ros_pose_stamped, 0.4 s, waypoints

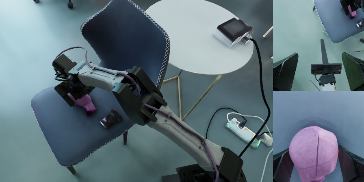R 407 139 469, 23 33 -91, 64 -76 -12, 81. L 280 332 899, 45 -1 -89, 0 -100 1, 87. Camera 31 -6 1162, 47 -16 -87, -19 -98 8
right_pose: {position: {x: 0.4067, y: 0.1394, z: 0.4689}, orientation: {x: -0.924, y: -0.323, z: -0.166, w: 0.123}}
right_gripper: {position: 0.0807}
left_pose: {position: {x: 0.2804, y: 0.3323, z: 0.8988}, orientation: {x: 0.973, y: -0.001, z: 0.233, w: 0.004}}
left_gripper: {position: 0.0870}

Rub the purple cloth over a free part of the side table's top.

right_pose: {position: {x: 0.4038, y: 0.1352, z: 0.4664}, orientation: {x: -0.923, y: -0.330, z: -0.157, w: 0.123}}
right_gripper: {position: 0.0657}
left_pose: {position: {x: 0.2804, y: 0.3322, z: 0.8988}, orientation: {x: 0.973, y: -0.001, z: 0.233, w: 0.004}}
